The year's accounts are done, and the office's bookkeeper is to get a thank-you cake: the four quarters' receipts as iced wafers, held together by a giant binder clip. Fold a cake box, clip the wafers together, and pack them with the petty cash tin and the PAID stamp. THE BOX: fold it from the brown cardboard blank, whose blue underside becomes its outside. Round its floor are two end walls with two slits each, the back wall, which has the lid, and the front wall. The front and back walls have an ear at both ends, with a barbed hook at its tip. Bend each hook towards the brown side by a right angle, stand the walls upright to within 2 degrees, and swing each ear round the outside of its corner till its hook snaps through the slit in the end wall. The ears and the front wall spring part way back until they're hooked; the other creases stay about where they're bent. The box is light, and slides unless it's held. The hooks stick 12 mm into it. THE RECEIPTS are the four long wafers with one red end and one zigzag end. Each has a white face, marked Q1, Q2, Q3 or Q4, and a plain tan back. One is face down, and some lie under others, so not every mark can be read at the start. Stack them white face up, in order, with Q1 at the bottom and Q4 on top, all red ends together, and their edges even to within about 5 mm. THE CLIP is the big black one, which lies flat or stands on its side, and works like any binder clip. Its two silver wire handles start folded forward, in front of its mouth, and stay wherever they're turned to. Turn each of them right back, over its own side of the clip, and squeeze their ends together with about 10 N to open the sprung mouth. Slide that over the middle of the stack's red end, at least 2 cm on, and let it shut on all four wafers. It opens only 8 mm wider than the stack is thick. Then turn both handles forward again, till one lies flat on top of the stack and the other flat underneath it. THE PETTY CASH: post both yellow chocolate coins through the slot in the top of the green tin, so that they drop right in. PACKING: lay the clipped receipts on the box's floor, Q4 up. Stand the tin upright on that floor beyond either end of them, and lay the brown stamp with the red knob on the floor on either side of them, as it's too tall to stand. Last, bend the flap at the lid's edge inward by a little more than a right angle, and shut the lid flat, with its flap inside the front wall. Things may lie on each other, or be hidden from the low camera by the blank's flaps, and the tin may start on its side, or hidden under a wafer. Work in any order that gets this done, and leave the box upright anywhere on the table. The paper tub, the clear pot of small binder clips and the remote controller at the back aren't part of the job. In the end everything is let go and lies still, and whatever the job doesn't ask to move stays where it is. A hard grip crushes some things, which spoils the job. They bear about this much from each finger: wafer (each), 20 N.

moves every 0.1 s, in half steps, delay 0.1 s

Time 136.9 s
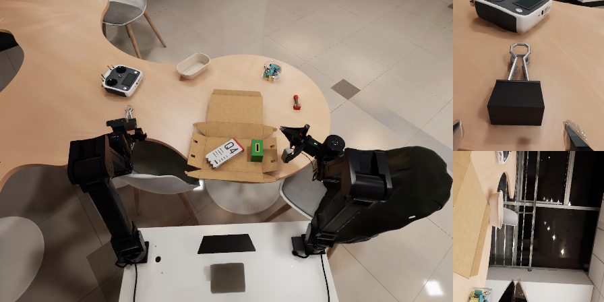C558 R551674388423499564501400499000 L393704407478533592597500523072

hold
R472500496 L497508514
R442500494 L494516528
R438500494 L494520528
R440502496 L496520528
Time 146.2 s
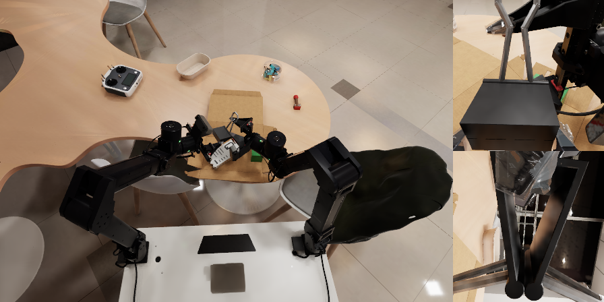C558 R502675388420500560500400500086 L494676377582532547550500413056

R439500456500472500500
R439504456498472498500
R445504456498474498500
R451504458498476498500
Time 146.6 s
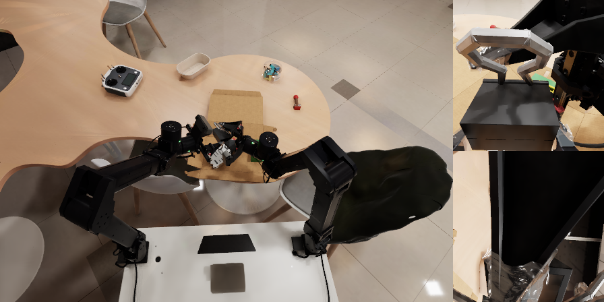C558 R492674382413500549500400499086 L494676376582532547550500413056

R460506465498478498500
R466506468498484498500
R472504472500490500500
R478504476
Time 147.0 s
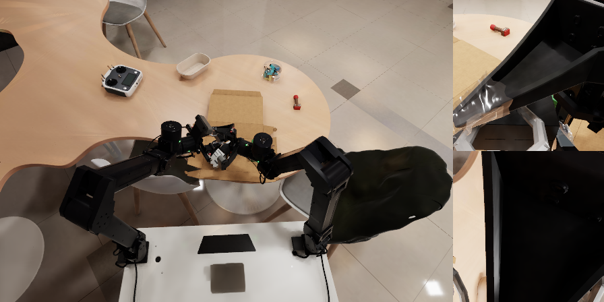C558 R486675377409500541500400500086 L494676377582532548550500414056

R489502487
R491498487
R487500485
R483498481
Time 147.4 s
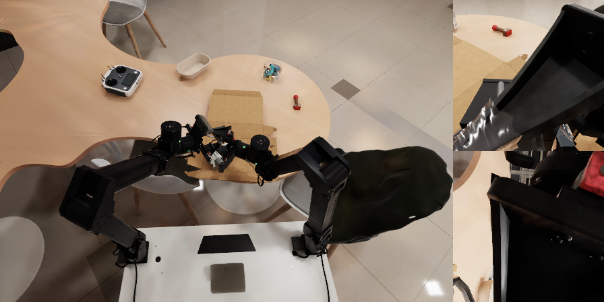C558 R485675376409500541500400500087 L494676377582532548551500414056

R485498483
R489500485
R495502490
R498502496
